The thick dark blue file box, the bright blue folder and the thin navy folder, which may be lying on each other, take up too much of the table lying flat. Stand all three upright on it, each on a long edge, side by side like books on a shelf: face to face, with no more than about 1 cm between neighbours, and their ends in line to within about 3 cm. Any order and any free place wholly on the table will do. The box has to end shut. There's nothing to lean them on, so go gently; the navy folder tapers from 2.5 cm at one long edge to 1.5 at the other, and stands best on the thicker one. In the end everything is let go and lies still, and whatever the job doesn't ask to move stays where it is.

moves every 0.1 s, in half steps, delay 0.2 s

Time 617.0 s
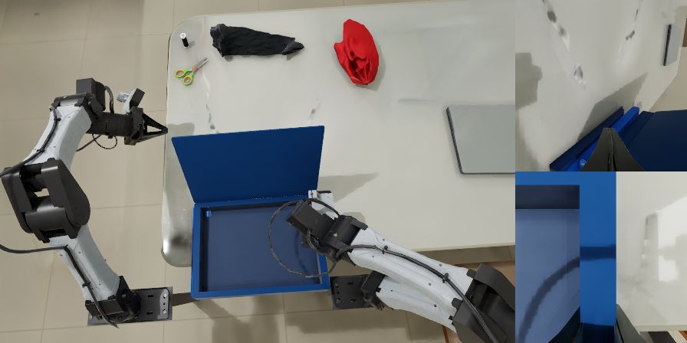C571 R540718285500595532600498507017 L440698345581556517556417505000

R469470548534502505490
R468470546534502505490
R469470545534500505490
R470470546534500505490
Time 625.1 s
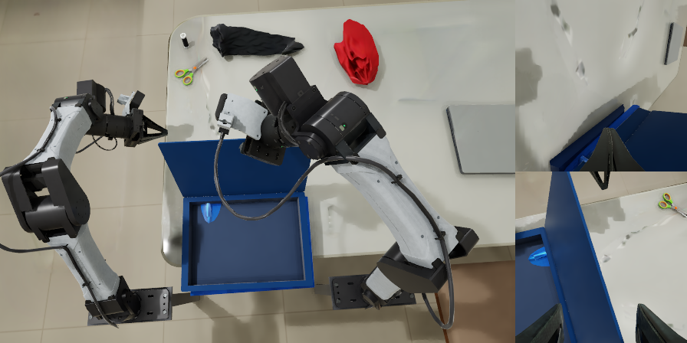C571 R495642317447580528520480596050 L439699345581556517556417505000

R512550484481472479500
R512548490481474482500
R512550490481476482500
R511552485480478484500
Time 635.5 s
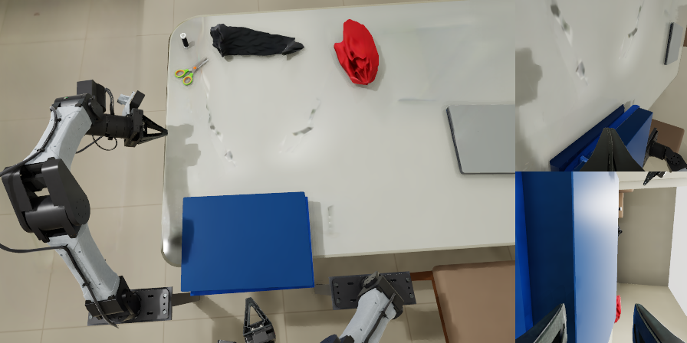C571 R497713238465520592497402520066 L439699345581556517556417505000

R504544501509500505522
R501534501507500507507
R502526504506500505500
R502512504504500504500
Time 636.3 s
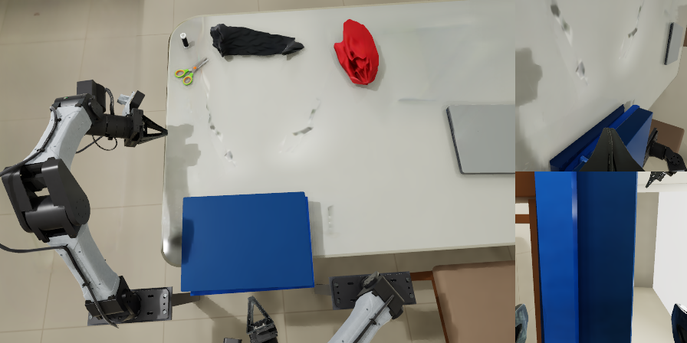C571 R498725239463511592499401512098 L439699345581556517556417505000

R504516507506502500500
R504512507
R504504507
R503500506
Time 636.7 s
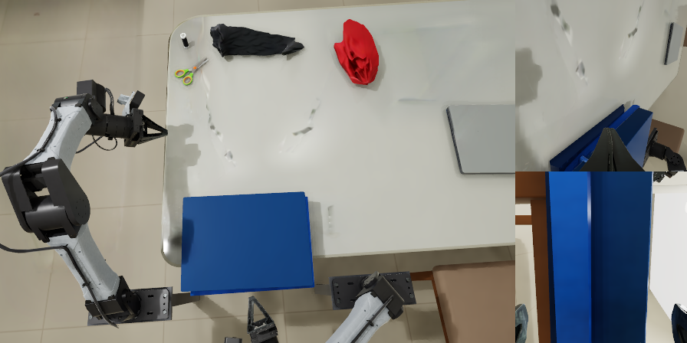C571 R498728239462509592499400509098 L439699345581556517556417505000

R503500506
R503500506
R504500507
R506500505
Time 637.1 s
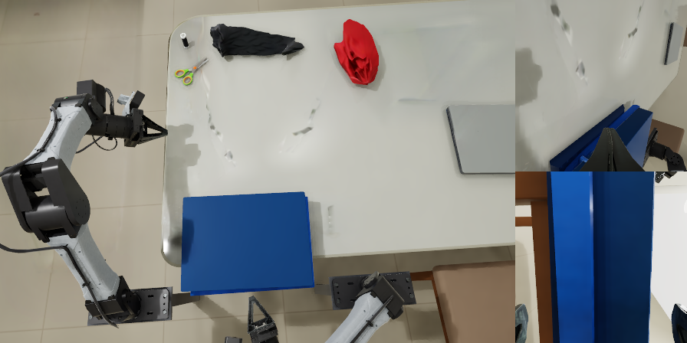C571 R498728239462509592499400509098 L439699345581556517556417505000

R506500505
R506500505
R506500505
R504500504
R504502504
R506502503
R504502501
R503500503
hold
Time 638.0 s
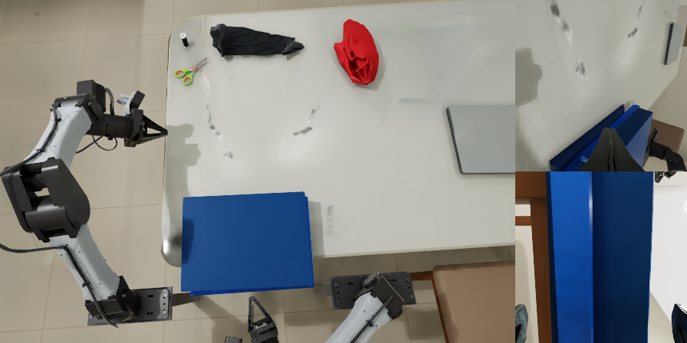C571 R499728239463508592499400509098 L439699345581556517556417505000

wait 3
R500504506
R499508513
R498510523501500501500
R494510530
R491510533500500503500
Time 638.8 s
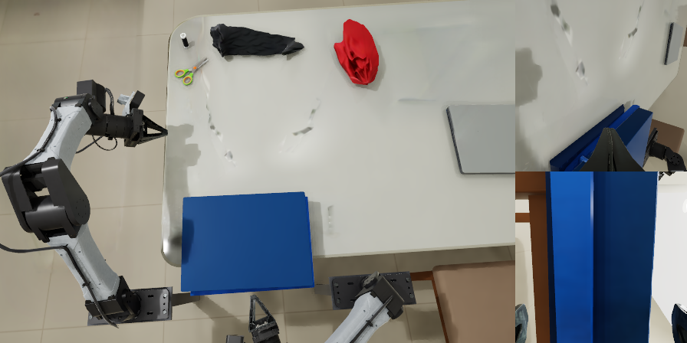C571 R500728241464508593498400508098 L439699345581556517556417505000

R488510533
R485508530500496506500
R483506530502494504500
R483504530500494506500
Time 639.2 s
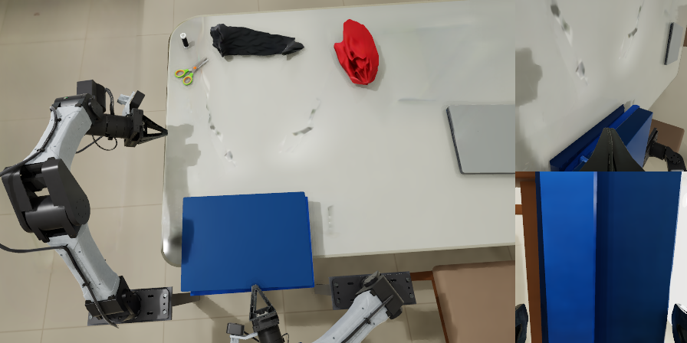C571 R501729248467507594497400506098 L439699345581556517556417505000

R483504530500494506500
R484502523500494506500
R481500518499494507500
R481498512499494507500
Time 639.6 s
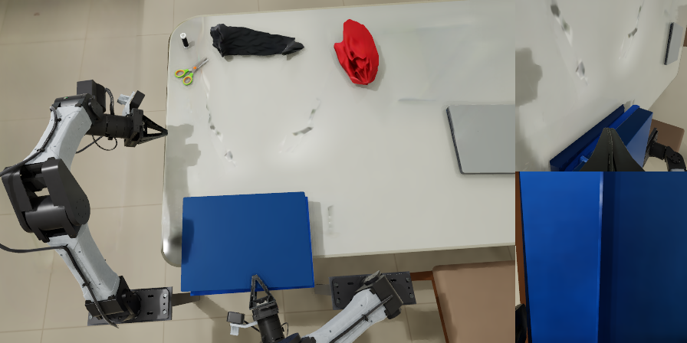C571 R500730254468506595496400505098 L439699345581556517556417505000

R482498513499494507500
R483498515497496509500
R485498516496498510500
R485498516495498511500
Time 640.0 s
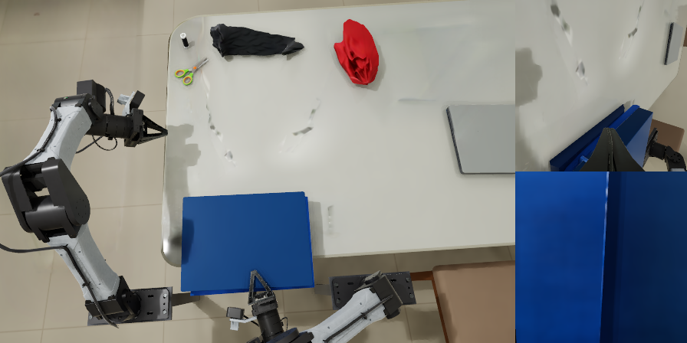C571 R500730256467504594493400502098 L439699345581556517556417505000

R485498510492500514500
R486498506493500516500
R486498500493500516500
R487498499492500514500
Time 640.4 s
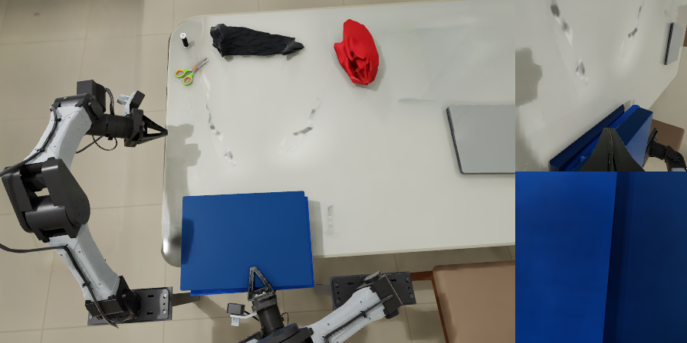C571 R500730258466504594492400502099 L439699345581556517556417505000

R486498498493500513500
R486498498493500513500
R489498498495500511500
R489498498496500510500
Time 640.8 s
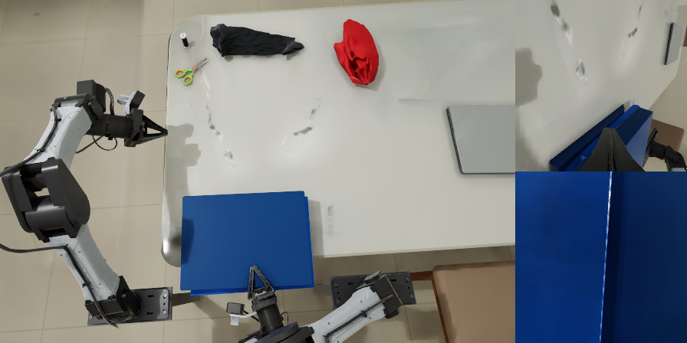C571 R499730258466505594494400503099 L439699345581556517556417505000

R489498498496500510500
R490498499497500509500
R494498497
R496498499
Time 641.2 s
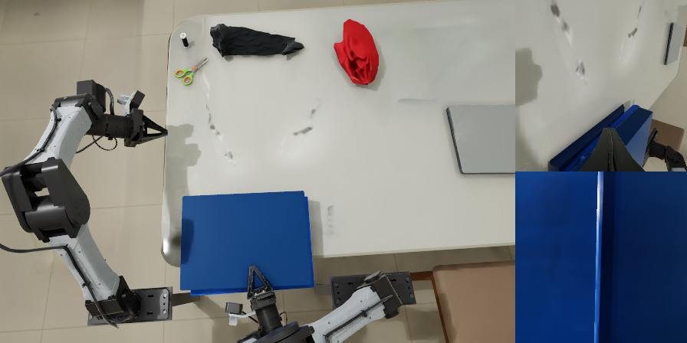C571 R499730258467505594497400504099 L439699345581556517556417505000

hold
hold
hold
hold
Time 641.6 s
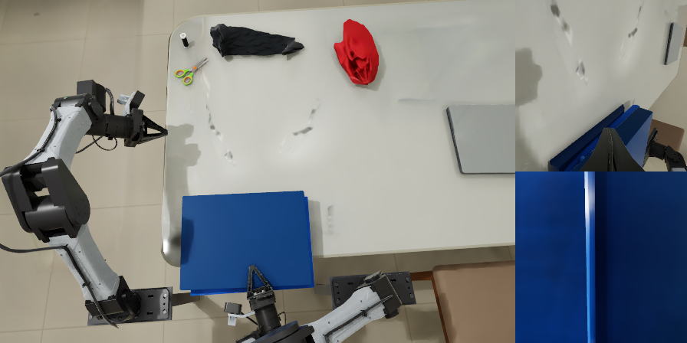C571 R498730258467505594499400505099 L439699345581556517556417505000

hold
hold
hold
hold
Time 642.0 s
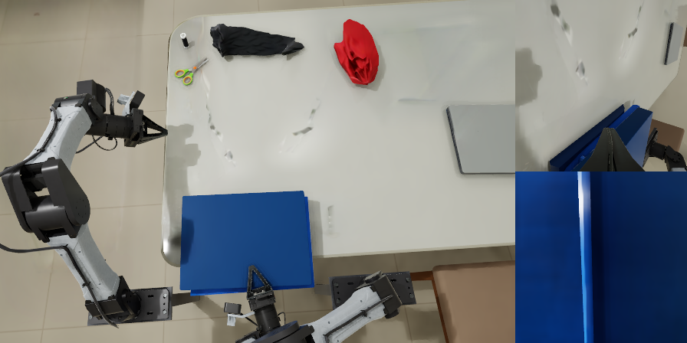C571 R498730258466505594501400505099 L439699345581556517556417505000

R503496500501500496460
R501494501501500496460
R501492501499500501460
R502486504500500500460
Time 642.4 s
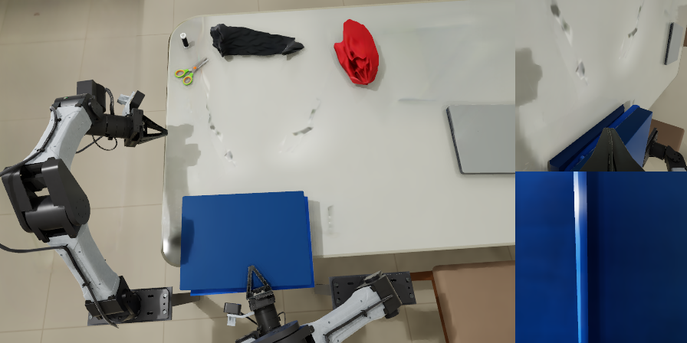C571 R498729258466504594499400504090 L439699345581556517556417505000

R502460513483500498460
R499434521466500498490
R491414527452502499490
R470408529446500496490
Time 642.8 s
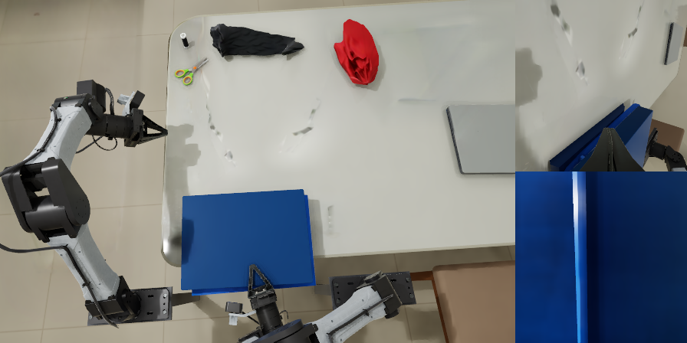C571 R501726260466509594499400509091 L439699345581556517556417505000

R461408532443494496490
R460410537442490498490
R463420539446492499490
R467428538450496500490
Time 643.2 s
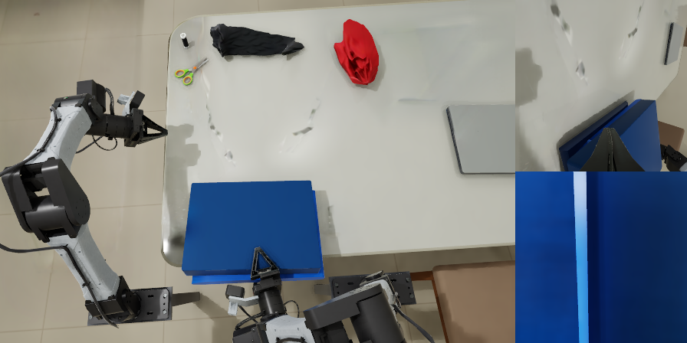C571 R502712268472537589498407538091 L439699345581556517556417505000

R474430536453502500490
R477428539453510503490
R483428539453516506490
R489428539455522510490
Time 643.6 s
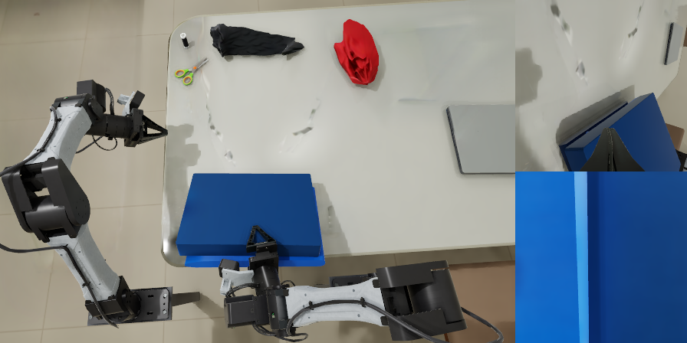C571 R500703276479557579499419559091 L439699345581556517556417505000

R494428538458526516490
R498426540460530520490
R501428542465534522490
R499426548468538525490
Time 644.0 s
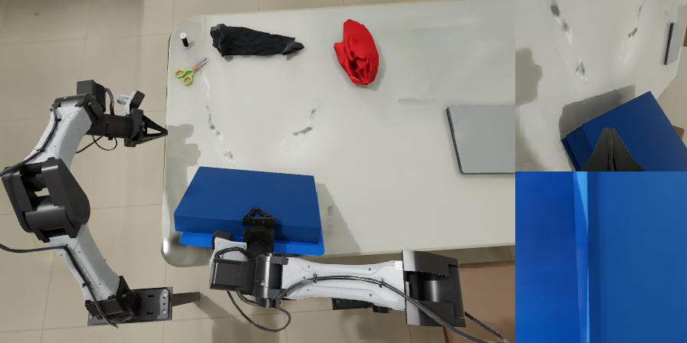C571 R500696283490575566508435576090 L439699345581556517556417505000

R493428554474540525490
R488426560477540528490
R487424564483540530490
R487422570484538532490
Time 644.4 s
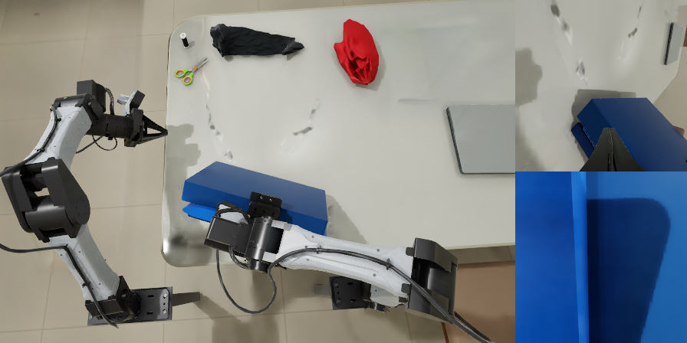C571 R503691290500588548528454585090 L439699345581556517556417505000

R485424574488538533490
R481422581491536536490
R479426584494532538490
R476428581497528541490
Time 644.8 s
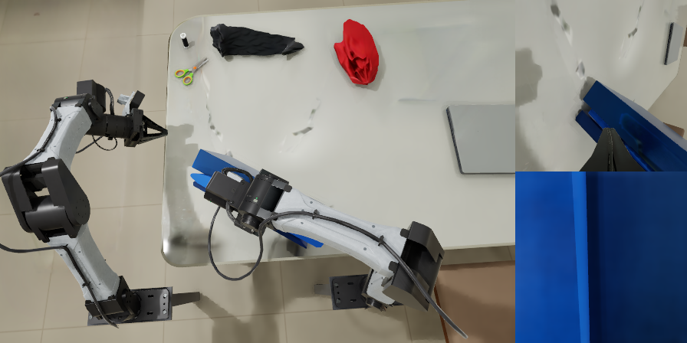C571 R505689298504595530549472582090 L439699345581556517556417505000

R471430572501520540490
R465432561505512538490
R459432552508506538490
R456434550511504538490
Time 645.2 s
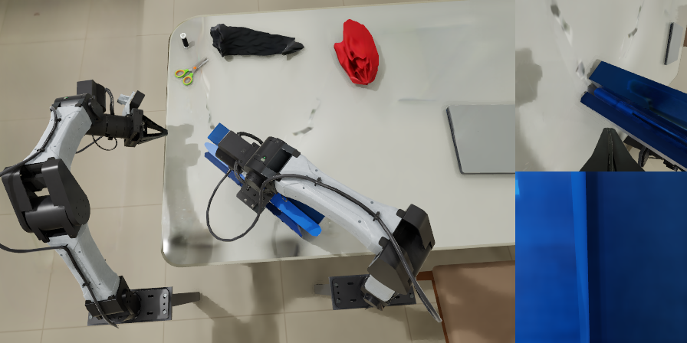C571 R508689307502598518564485575090 L439699345581556517556417505000

R455434545513502536490
R452434545514500535490
R453434547515500536490
R453434547515500536490
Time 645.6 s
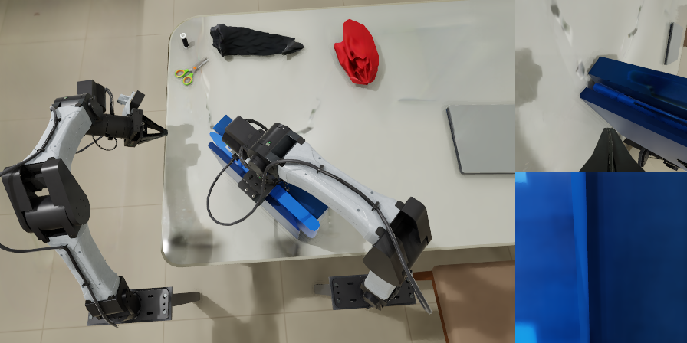C571 R508689309499599513568491572090 L439699345581556517556417505000

R455434545517500535490
R453432541519498532490
R453432538521496530490
R454432534521494530490
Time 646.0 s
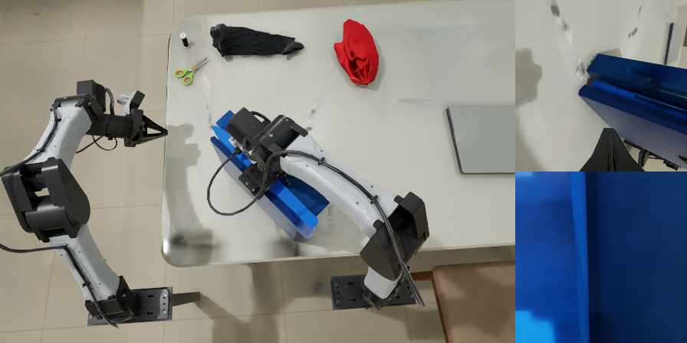C571 R508690312496599510571496570090 L439699345581556517556417505000

R454430531522494529490
R454432531522494529490
R454430531522494529490
R456434530522494529490
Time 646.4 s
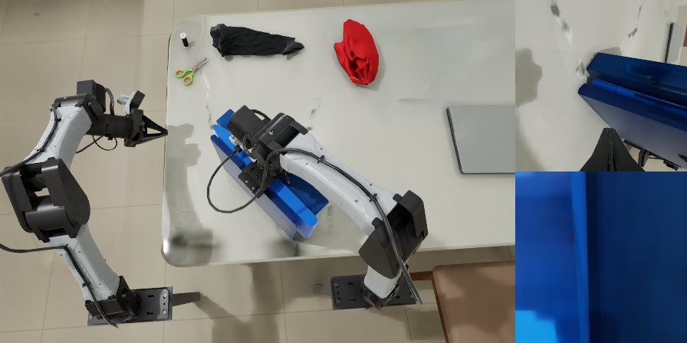C571 R508689312496599510571496570090 L439699345581556517556417505000

R460442528521496528490
R468454522518496522490
R478462515515498517490
R488466510510500512490
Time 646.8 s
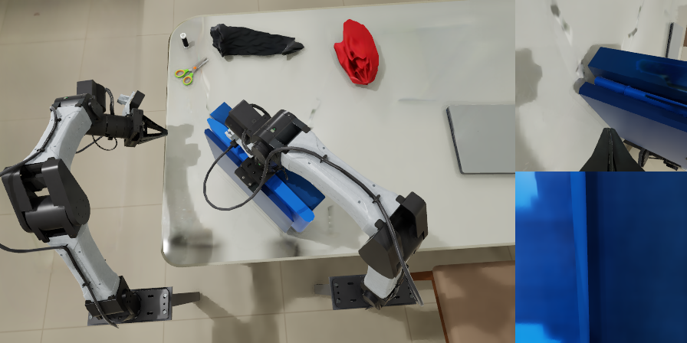C571 R504686315489598514570498571090 L439699345581556517556417505000

R493470507509500511490
R495474506509500508490
R495482506506500505490
R493492507
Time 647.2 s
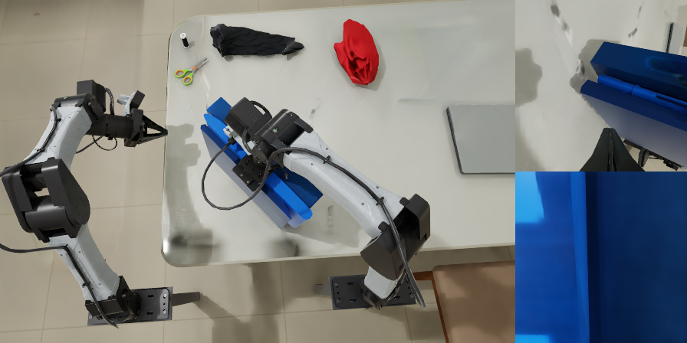C571 R503682315485597517570498572090 L439699345581556517556417505000

R493502507
R494508503
R494508503
R497508503
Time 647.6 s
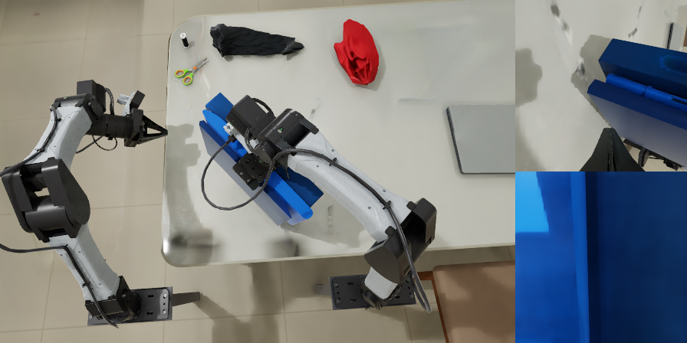C571 R503680316484597519570498572090 L439699345581556517556417505000

R497514503493500496490
R497520503487500491490
R499528501483500486490
R501544499478500482490
R507554493477500481490
R515558487477500478490
R518554484478500479490
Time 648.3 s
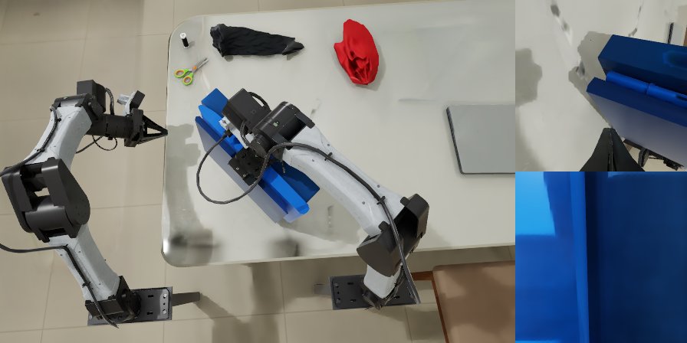C571 R500680318484597517570499572090 L439699345581556517556417505000

R518550484480500481490
R517548485481500485490
R515544487483500486490
R514540485483500486490
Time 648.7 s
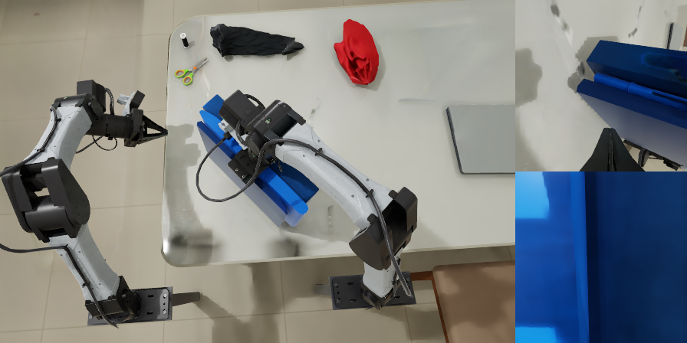C571 R501683317488598513570499572090 L439699345581556517556417505000

R514540485484500485490
R514540485484500485490
R514538485485500486490
R514536485485500486490
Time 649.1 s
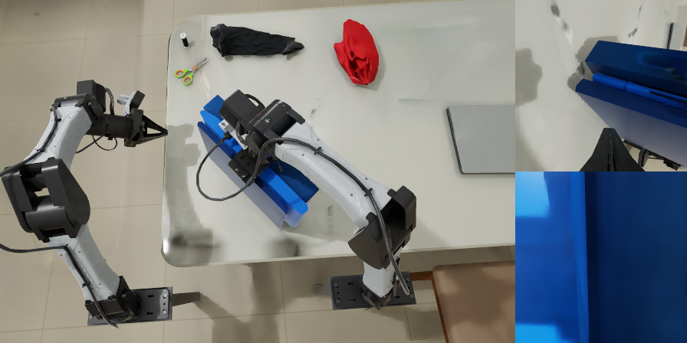C571 R501684318488599512570499571090 L439699345581556517556417505000

R514530485487500488490
R515522484488500489490
R514510485491500492490
R511502488496500496490
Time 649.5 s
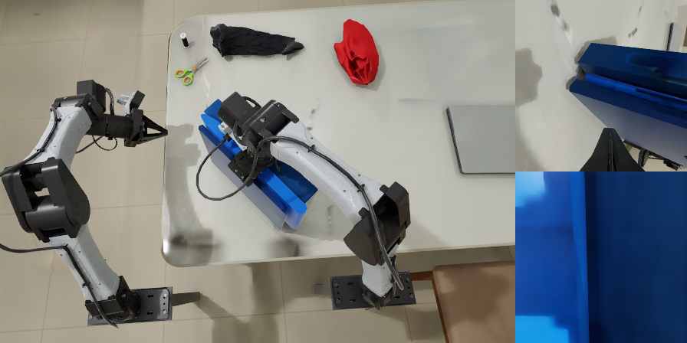C571 R501688317492599509570500572090 L439699345581556517556417505000

R508498491
R504498496
R503498497
R503498497
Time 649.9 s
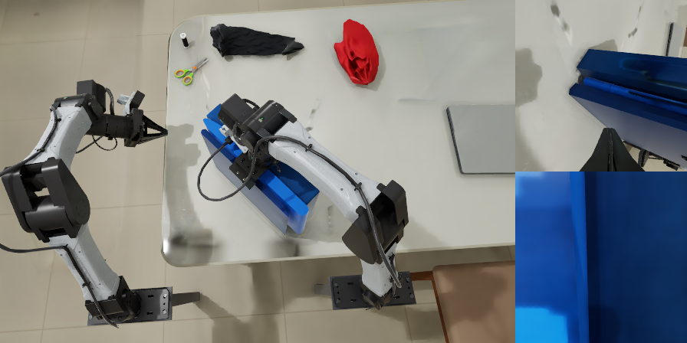C571 R502689316494600507570500572090 L439699345581556517556417505000

R503506497499500499508
R503516497
R503516497
R503522497
R504526496
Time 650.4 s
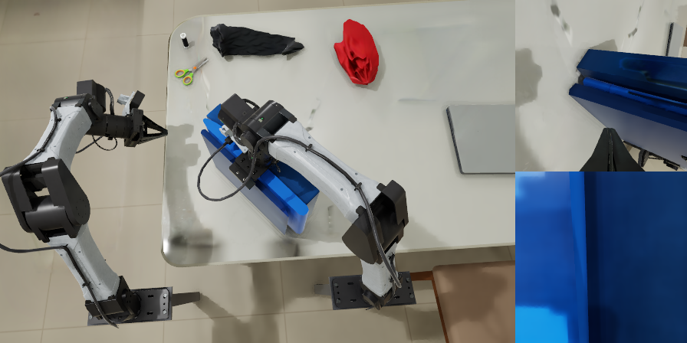C571 R502689316493600507570500572091 L439699345581556517556417505000

R505530494
R507530493
R507530493
R507534493
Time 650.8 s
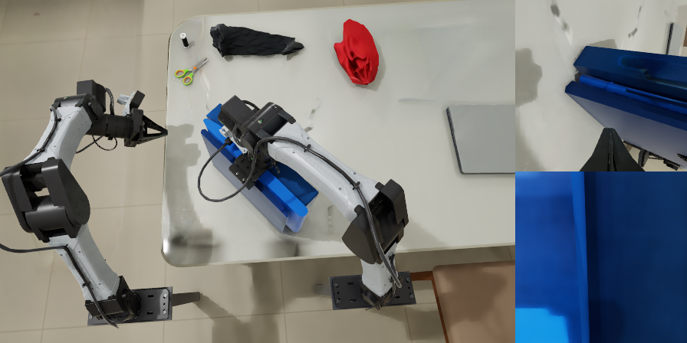C571 R502691317493599507570500571091 L439699345581556517556417505000

R507534493
R507534493
R507534493496500496500
R507534493496500496500
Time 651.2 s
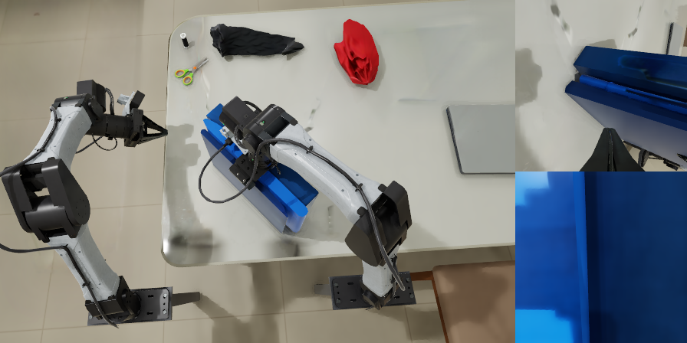C571 R502690317492599508570500571091 L439699345581556517556417505000

R507534493494500495500
R507534493493500493500
R507532493491500492500
R507532493491500492500
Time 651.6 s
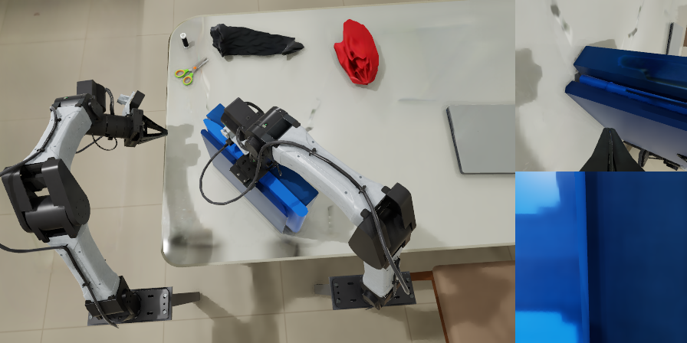C571 R502690317490599510570500571091 L439699345581556517556417505000

R504516498496500496514
R504498504500500500508
R504498504500500500505
R504496501
